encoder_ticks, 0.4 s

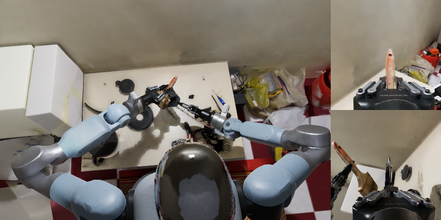R joints -14 38 -70 87 130 7 -36, 465 -45 171, 55 82 -14, 14 -26 -96, 2. L joints 9 -35 49 -106 -62 5 1, 511 -2 274, 54 -76 -36, -81 -59 4, 20. Camera 23 41 1329, 33 -1 -94, -8 -100 -2
1888,2478,1253,3041,3523,2131,1642,2,2156,1649,2608,841,1346,2102,2055,20

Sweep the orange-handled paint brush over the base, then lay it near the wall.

1888,2478,1253,3041,3523,2131,1642,0,2158,1634,2609,857,1352,2101,2052,0
